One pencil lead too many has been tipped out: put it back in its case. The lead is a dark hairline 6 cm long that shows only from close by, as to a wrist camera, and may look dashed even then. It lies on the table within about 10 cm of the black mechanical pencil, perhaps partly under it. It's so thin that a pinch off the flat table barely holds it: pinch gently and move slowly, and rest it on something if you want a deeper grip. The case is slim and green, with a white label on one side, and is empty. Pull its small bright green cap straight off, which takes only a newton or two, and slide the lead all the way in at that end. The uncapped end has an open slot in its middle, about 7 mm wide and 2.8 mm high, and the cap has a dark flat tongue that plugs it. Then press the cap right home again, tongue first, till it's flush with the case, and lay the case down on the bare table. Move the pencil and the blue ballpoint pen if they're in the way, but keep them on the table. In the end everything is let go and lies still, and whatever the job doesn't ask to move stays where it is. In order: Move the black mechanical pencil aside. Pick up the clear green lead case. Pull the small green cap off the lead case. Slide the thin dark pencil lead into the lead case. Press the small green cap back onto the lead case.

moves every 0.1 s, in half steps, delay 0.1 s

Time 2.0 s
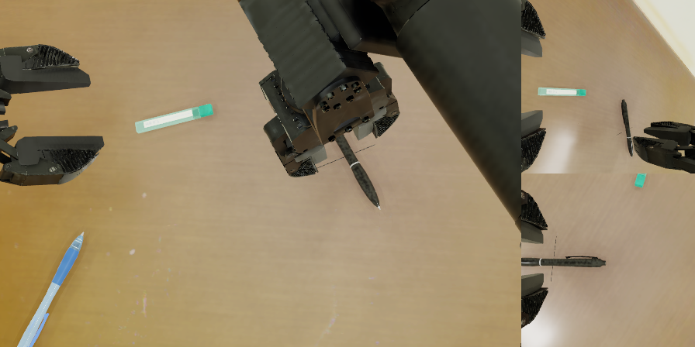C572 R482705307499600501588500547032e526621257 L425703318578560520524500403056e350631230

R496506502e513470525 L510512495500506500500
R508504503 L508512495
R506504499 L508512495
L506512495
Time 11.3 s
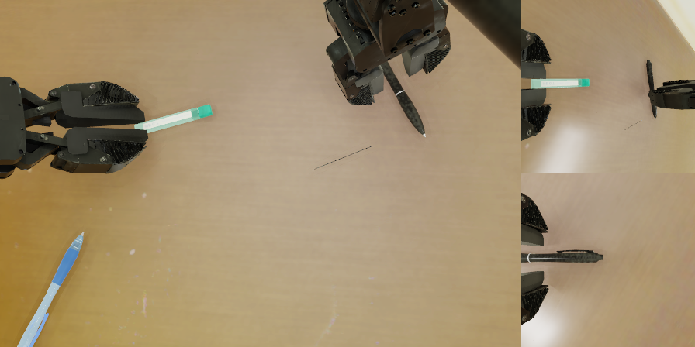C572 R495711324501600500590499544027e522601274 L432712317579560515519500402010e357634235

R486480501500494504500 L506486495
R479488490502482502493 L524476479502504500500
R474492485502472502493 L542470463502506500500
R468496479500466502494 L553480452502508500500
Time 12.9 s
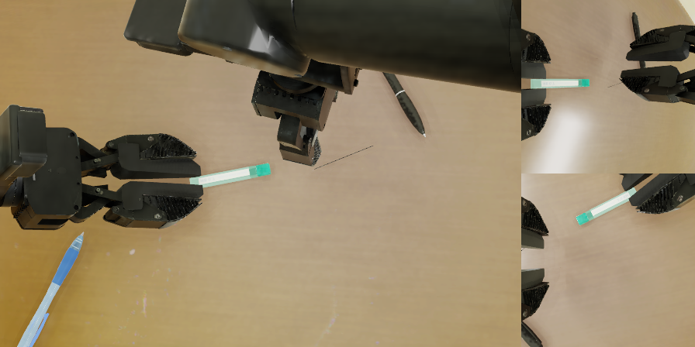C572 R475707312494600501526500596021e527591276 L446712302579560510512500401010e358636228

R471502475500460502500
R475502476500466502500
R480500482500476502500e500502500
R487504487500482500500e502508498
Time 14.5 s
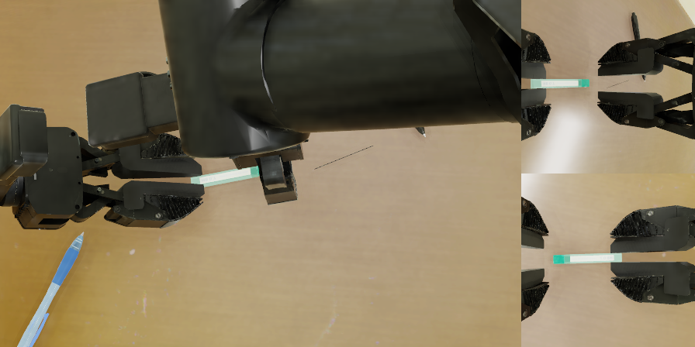C572 R467710305492600498488501599021e524591277 L447712302580560510513500401010e358636228

R494498501
hold
hold
hold
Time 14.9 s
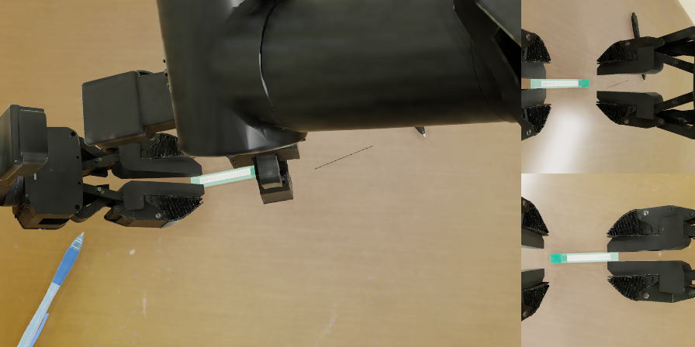C572 R466710305492600498488500599021e524591277 L447712302580560510513500401010e358636228

hold
R496504500
R494506499
R492510499502498500500
R490510501502496500500
R492508499
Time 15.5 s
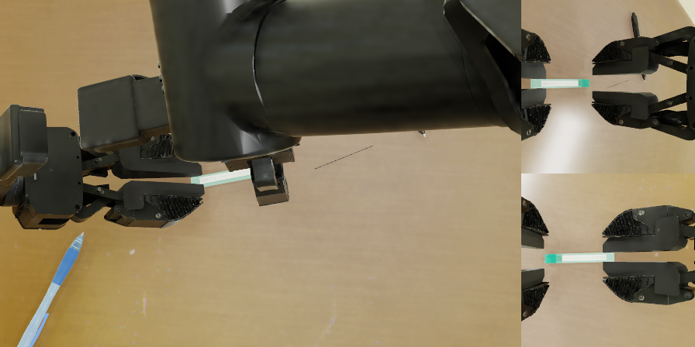C572 R464711305492600499487500599021e523592277 L447712302580560510513500401010e358636228

R496510498
R498512496500498500500e501516494
R500512498e503518494
R500508496
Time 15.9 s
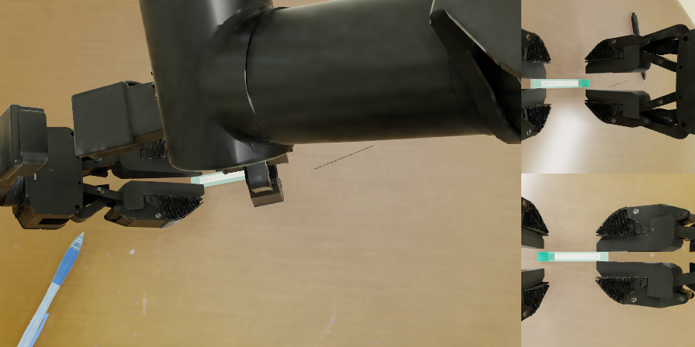C572 R463712304492600499485499599021e522594277 L447712302580560510513500401010e358636228

R500504500
R500504502
R500504502
R500504502
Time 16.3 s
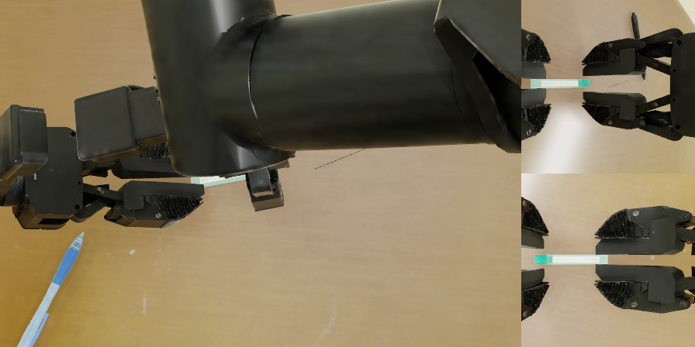C572 R463713304491600499485500599021e522595276 L447712302580560510513500401010e358636228

hold
R500504502
R498504500e503514494
R500504500e505514493
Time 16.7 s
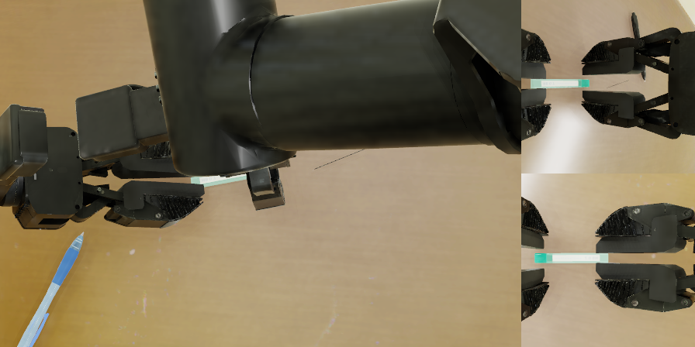C572 R463714305492600499485499599021e522596276 L447712302580560510513500401010e358636228

R500500500
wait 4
R500498498
R500494496
R498494496500500500486
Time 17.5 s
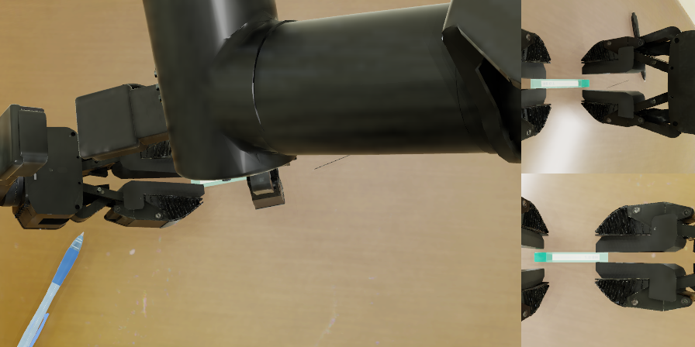C572 R463714304491600499485500599021e523597275 L447712302580560510513500401010e359636228

R498496500500500500486
R498498504500500500490
hold
hold
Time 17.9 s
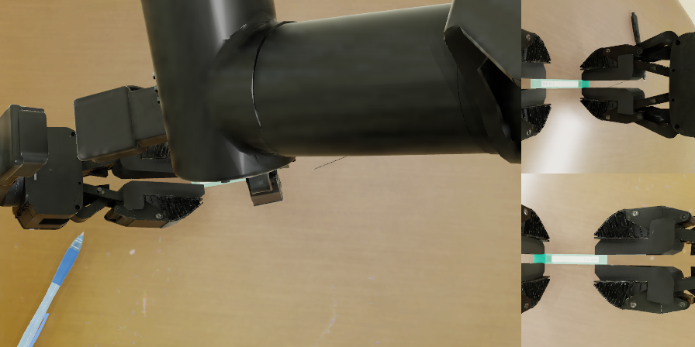C572 R463713304491600499485500599009e523597275 L447712302580560510513500401010e359636228

hold
R502498502
R506498503
R510498503
R514498502
R518500502e517506492
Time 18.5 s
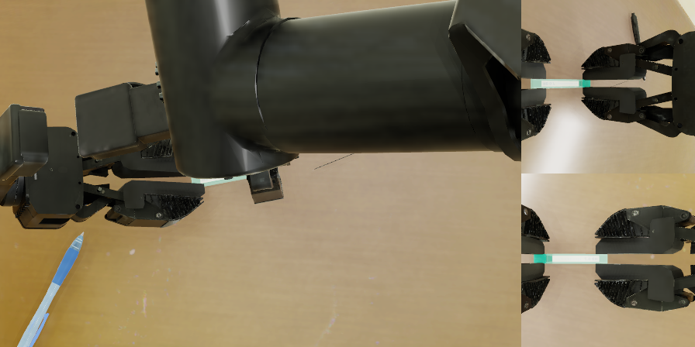C572 R463713304491600499485500599009e524596275 L447712302580560510513500401010e359636228

R523500504e519506492
R518500500
R512498497
R507498507 L500500498500502502500
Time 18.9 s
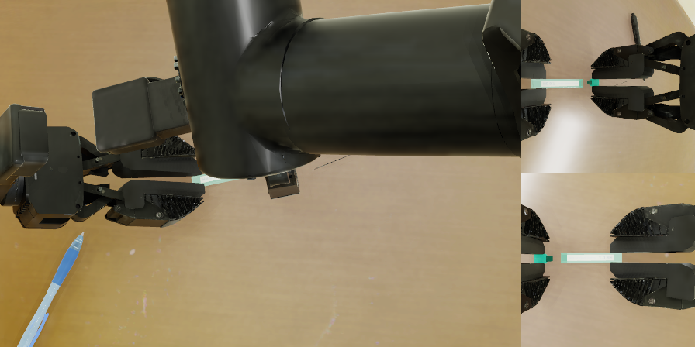C572 R467713305492600499485500599009e527597274 L447712302580560510513500401010e359636228

R504498518 L500500498500502504500
R505500528
R503500526
R505502524
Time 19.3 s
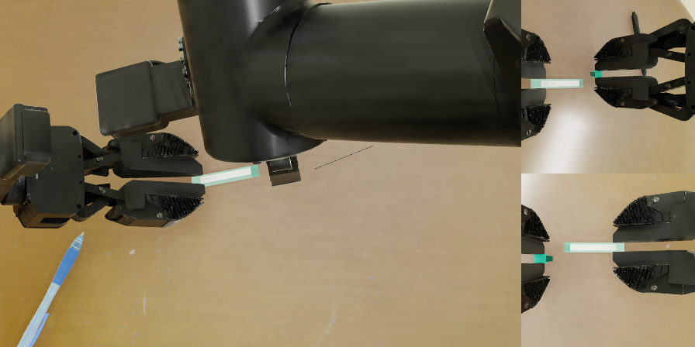C572 R467712309491600499485500599009e526596275 L447712302579561510512500401010e358636228

R506502517
R506504515
R503506514
R503508512e496514496
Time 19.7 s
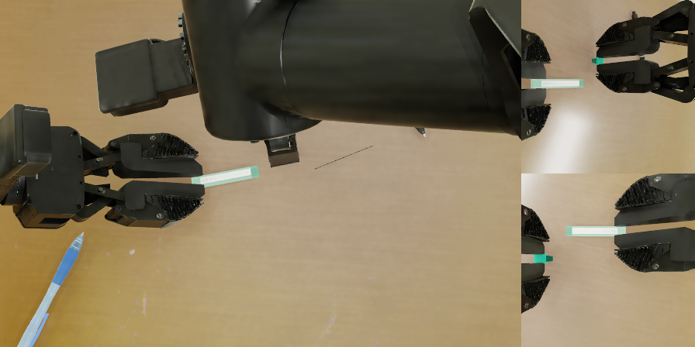C572 R467712313491600499485500599009e525596275 L447712302579561510512500401010e358636228

R505510508e497516494
R500508502
R500504502
hold
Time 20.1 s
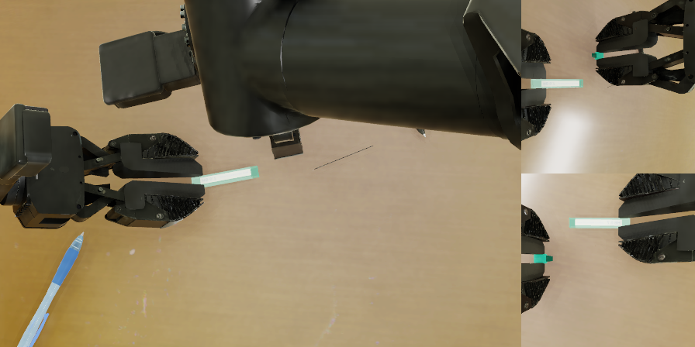C572 R468713315492600499485500599009e524597275 L447712302579561510512500401010e358636228

hold
hold
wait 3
R500500500500500500512
R500500500500500500512
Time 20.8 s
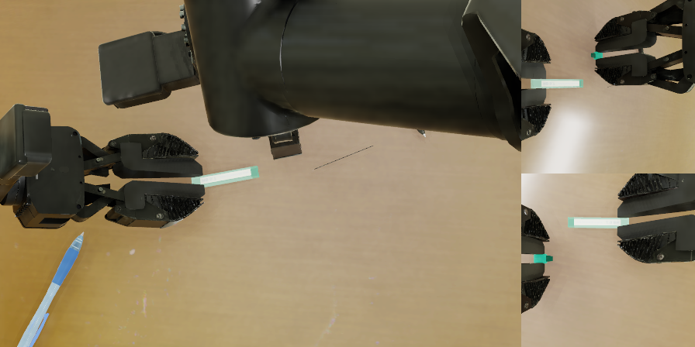C572 R468713314491600499485500599010e524598275 L447712302579561510512500401010e358636228

R500500500500500500510
hold
R502494500
R506486499
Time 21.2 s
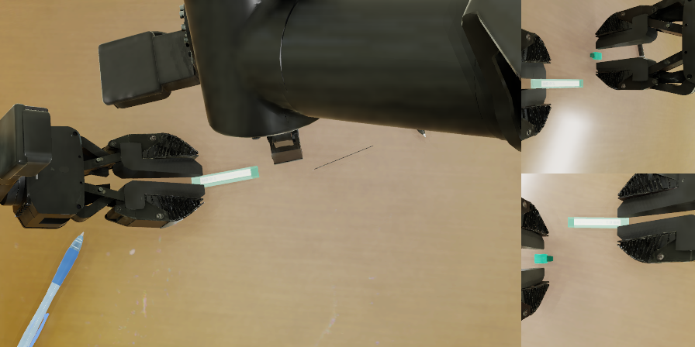C572 R467713314491600499485500599020e524597275 L447712302579561510512500401010e358636228

R522476496502496498490
R534470496502492498490
R553478490501486494492
R565490483501482490500
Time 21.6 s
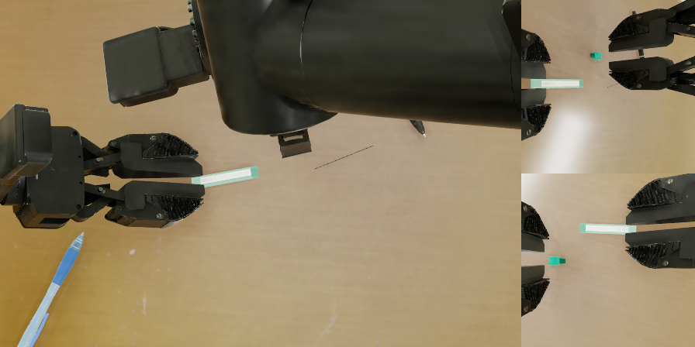C572 R471708314492600499481499598013e528594275 L447712302579561510512500401010e358636228

R560496481501482490500
R535500488499490494500e523494491
R531504491500492496500e519500492
R527506489500492498500
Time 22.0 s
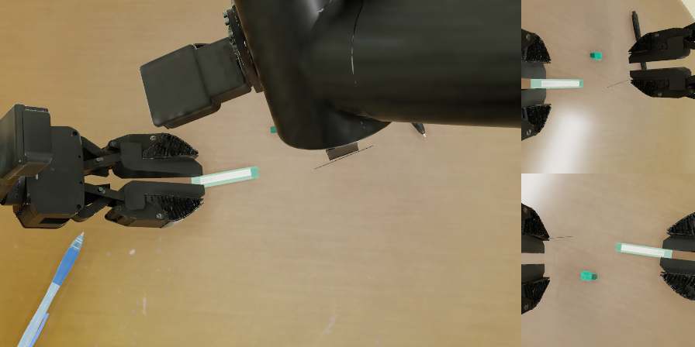C572 R480707312497600500472499596011e534590274 L447712302579561510512500401010e358636228

R529506489500492496500
R529506489500494496500
R525506491500494496500
R525506493500494496500
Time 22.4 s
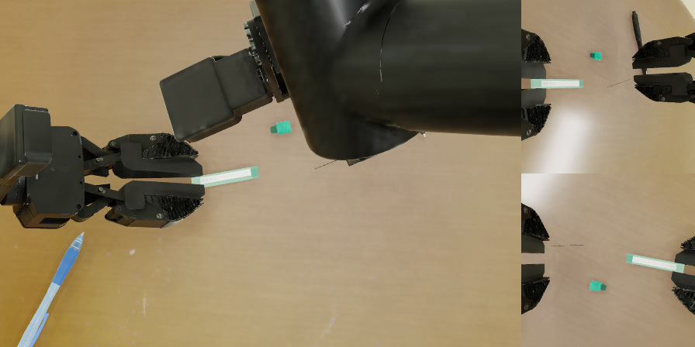C572 R484708311498600500468499595011e537590273 L447712302579561510512500401010e358636228

R519504494
R519506492500498496500
R517508492
R517508492500496498500
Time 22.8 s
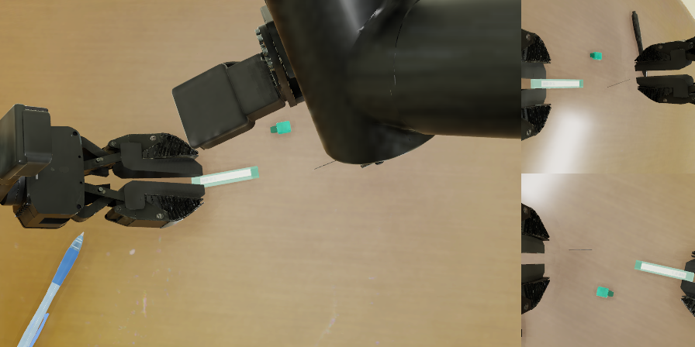C572 R486708311499600500465499594011e538589272 L447712302579561510512500401010e358636228

R513506495
R510504495
R508502497
R508502497
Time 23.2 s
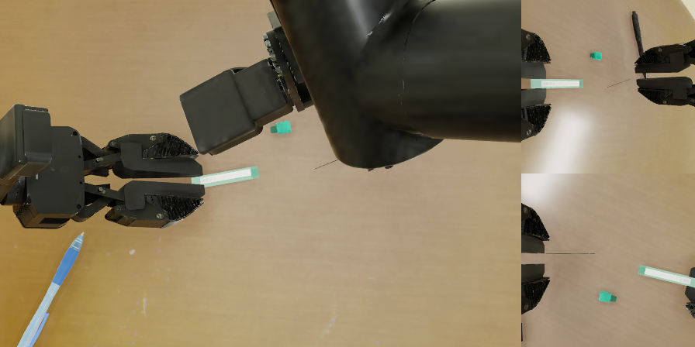C572 R488709310499600500464500593011e538589272 L447712302579561510512500401010e358636228

R506502497
R504502498
hold
hold
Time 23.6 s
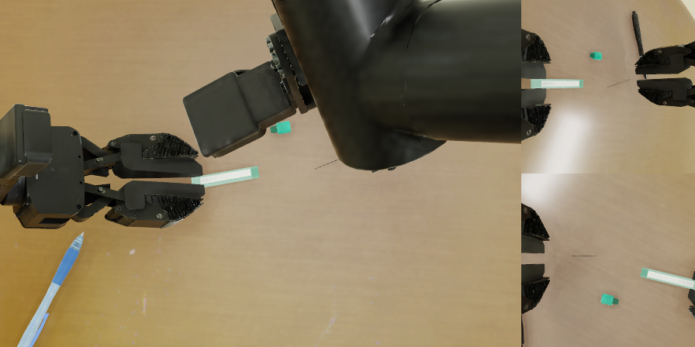C572 R488709310500600500464500593011e538589272 L447712302579561510512500401010e358636228

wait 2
R498504500
R498508498500502498500
R495512494
R495516490
R497512494
R498510496
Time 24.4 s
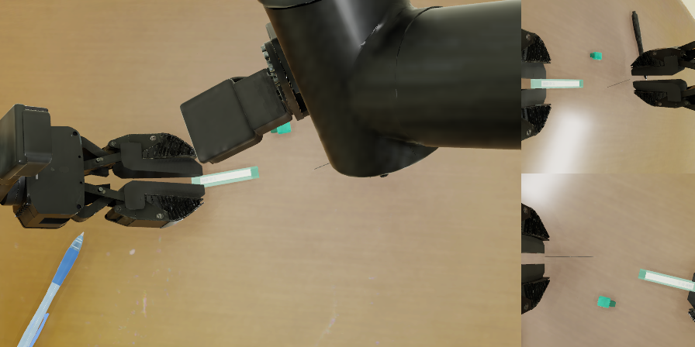C572 R488711309500600500464500593011e537590272 L447712302579561510512501401010e358636228

R496510496500502500500
R495510494
R498510496
R498506500
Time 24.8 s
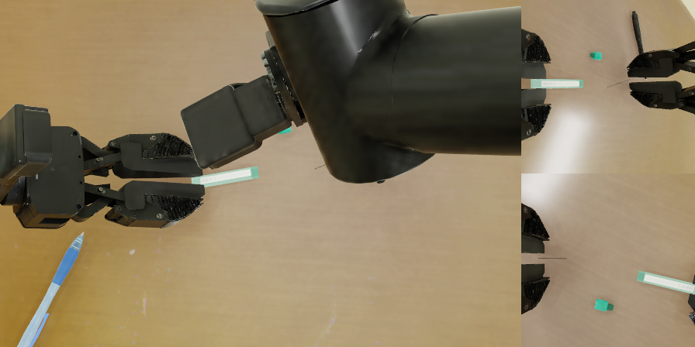C572 R487713309500600500465500594011e537591272 L447712302579561510512501401010e358636228

R498506500
R498504500
R498504498
R498504498
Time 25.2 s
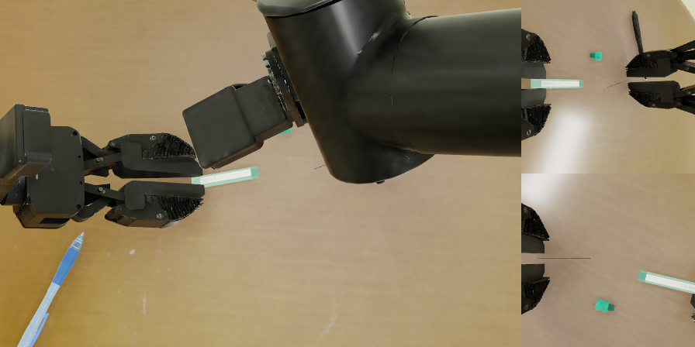C572 R488713309501600500465500594011e536592272 L447712302579561510512501401010e358636228

R498506498
R496504500
R500500500
hold
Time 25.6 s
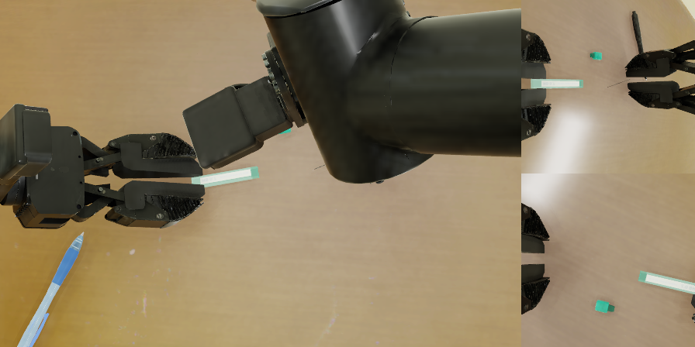C572 R488714309501600500465500594012e536592272 L447712302579561510512501401010e358636228

R500498500
R500496500
hold
R498498500
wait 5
R500500502500500500489
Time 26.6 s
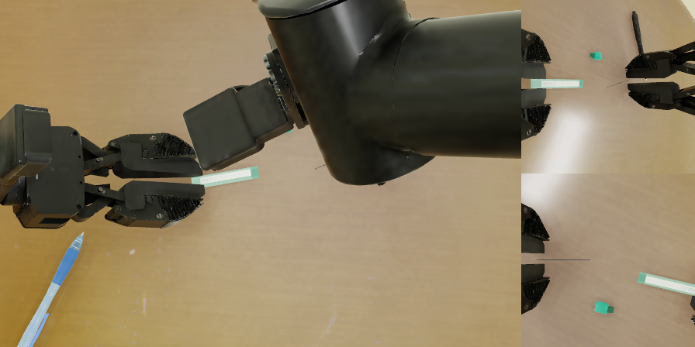C572 R488714308501600500465500594011e537592272 L447712302579561510512501401010e358636228

R500500502500500500489
R500500502500500500493
hold
hold
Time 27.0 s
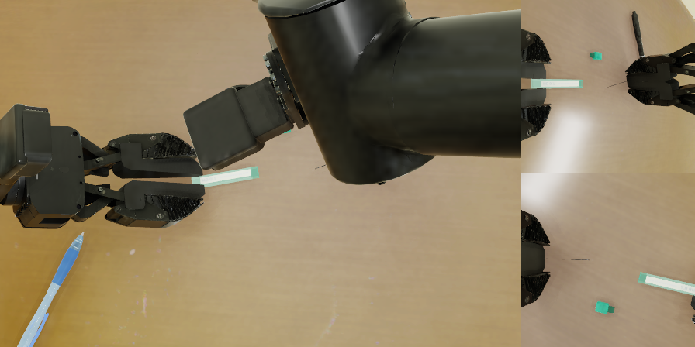C572 R488714308501600500465500594000e537592272 L447712302579561510512501401010e358636228

hold
R500496500
R500492500
R496488498
R494484497
R485478496500508500500
R480472498500514500500
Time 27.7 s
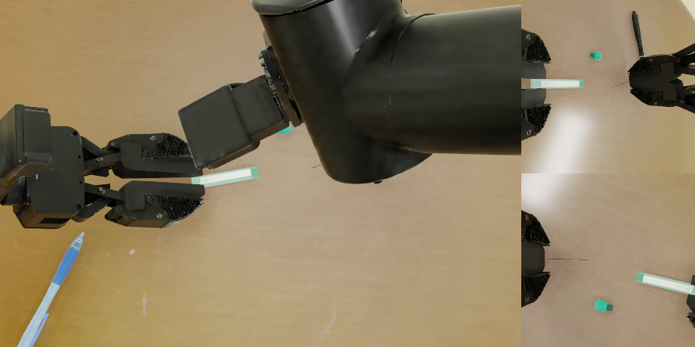C572 R487711308501600500466500594000e537591272 L447712302579561510512501401010e358636228

R474480497500520502500
R470488497500524502500
R473504493500520502500
R475512493500516502500
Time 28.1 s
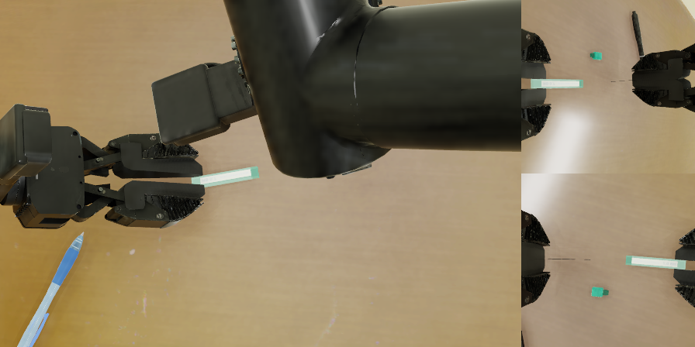C572 R483708308501600500480500598000e535592273 L447712302579561510512501401010e358636228

R485518494500510500500
R487518495
R491514495
R494510497
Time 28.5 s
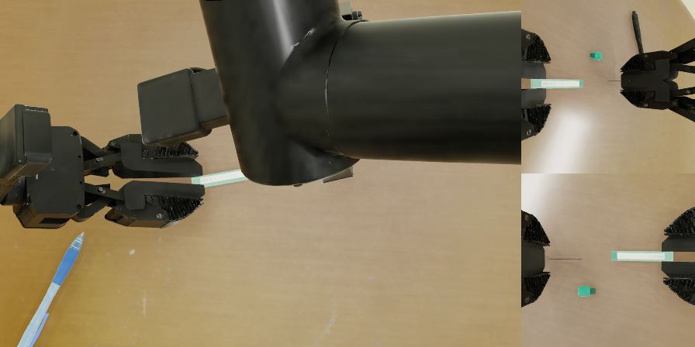C572 R480711307501600500485500599000e532596273 L447712302579561510512501401010e358636228

R494508499
R492506499
R490504497
R490502497
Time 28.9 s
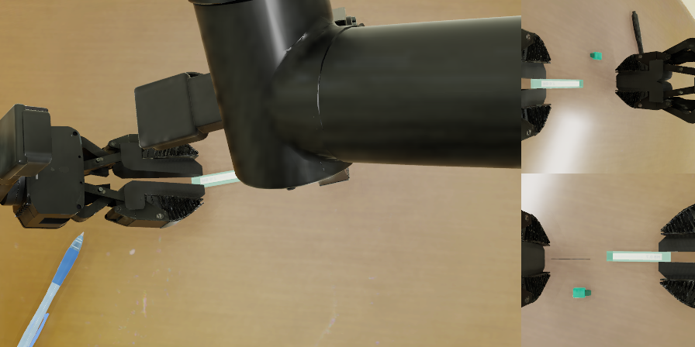C572 R479712307501600500485500599000e531597273 L447712302579561510512501401010e358636228

R490502497
R494502499
R496502498
hold
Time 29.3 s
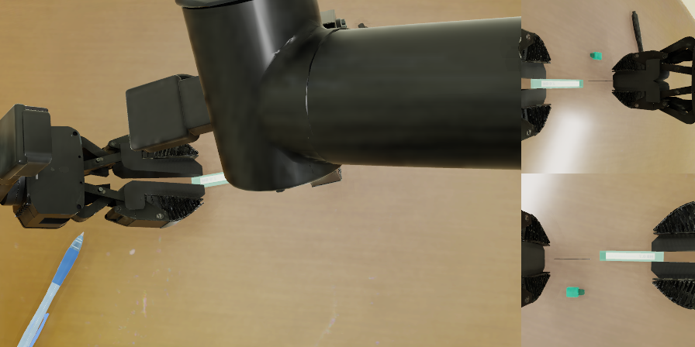C572 R477712307501600501485500599000e530597273 L447712302579561510512501401010e358636228

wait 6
R500498496
R499498492
R495498492
R498500496
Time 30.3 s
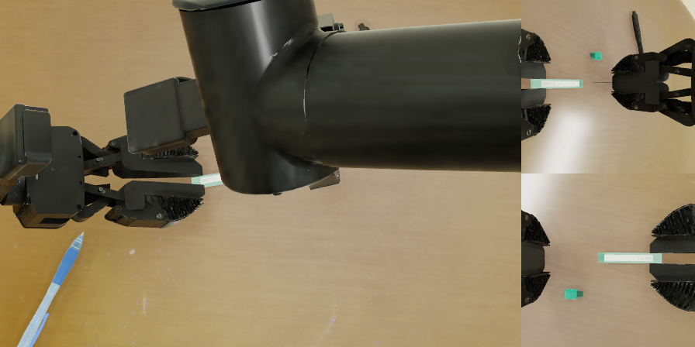C572 R477712306501600500485500599000e530598273 L447712302579561510512501401010e358636228

hold
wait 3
R494500499
R492502499
R490502499
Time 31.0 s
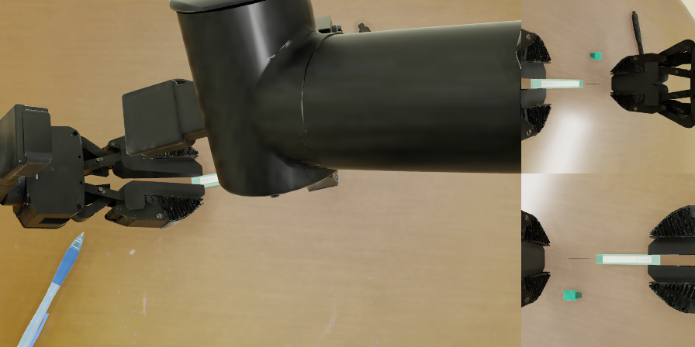C572 R476712306500600500485500599000e529598273 L447712302579561510512501401010e358636228

R496500500
R496500500
R496500500
R494500499
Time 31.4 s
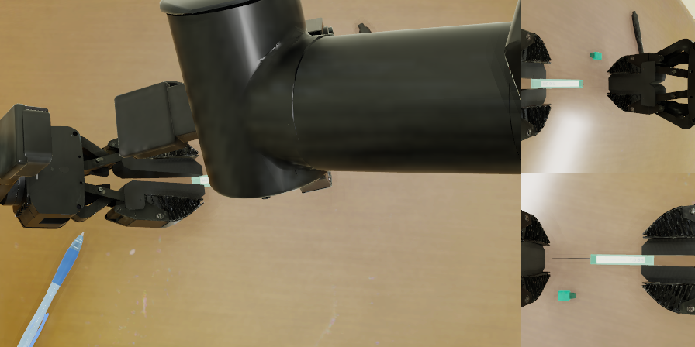C572 R475713305500600500485500599000e528598273 L447712302579561510512501401010e358636228

R496500500
R496500500
R496500500
R494500501
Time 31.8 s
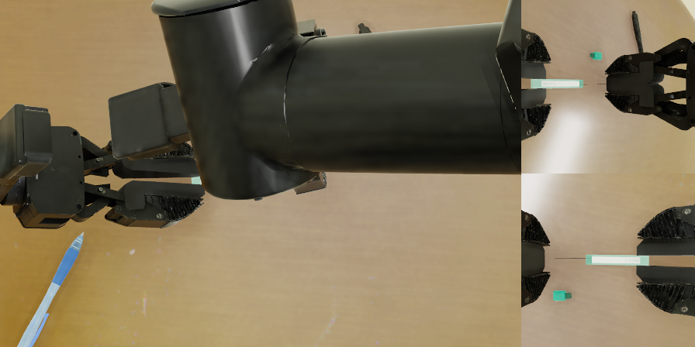C572 R474712305500600500485500599000e528599273 L447712302579561510512501401010e358636228

R492500501
R490500499
R488500499
R490502499
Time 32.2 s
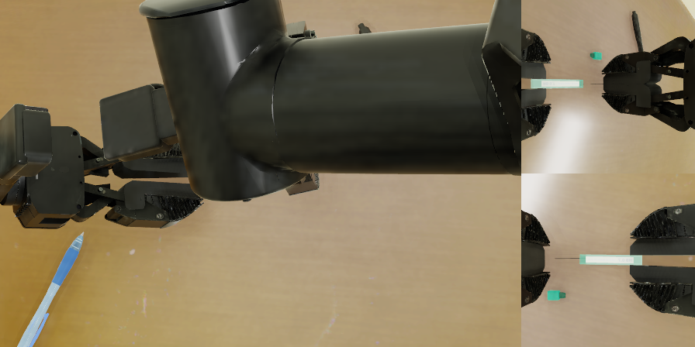C572 R472712305500600500485500599000e526599273 L447712302579561510512501401010e358636228

R490502499
R488500499
R488500499
R490500499e495512494
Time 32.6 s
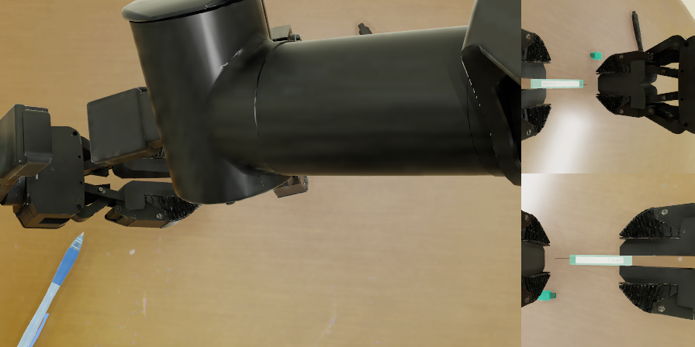C572 R469713304500600500485500599000e524600274 L447712302579561510512501401010e358636228

R490500499e495514494
R490500497
R488500499
R488500501
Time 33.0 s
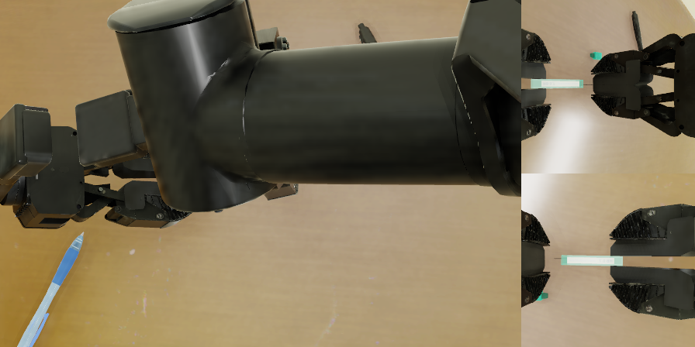C572 R467713304500600500485500599000e523602273 L447712302579561510512501401010e358636228

R488500499
R490500499
R488500499
R490500499
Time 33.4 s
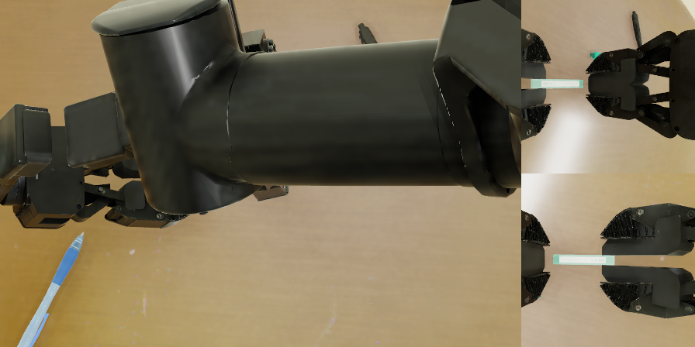C572 R465713304501600500485500599000e521602273 L447712302579561510512501401010e358636228

R494500501
hold
hold
hold
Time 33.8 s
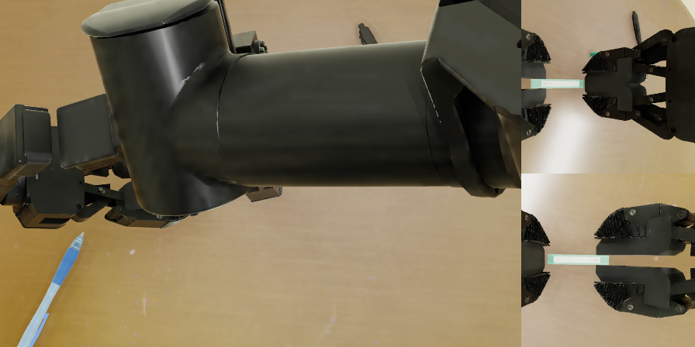C572 R464713304500600500485500599000e520603273 L447712302579561510512501401010e358636228

hold
R502500500500500500514
R502500500500500500509
R502500500500500500507
hold
R510496501
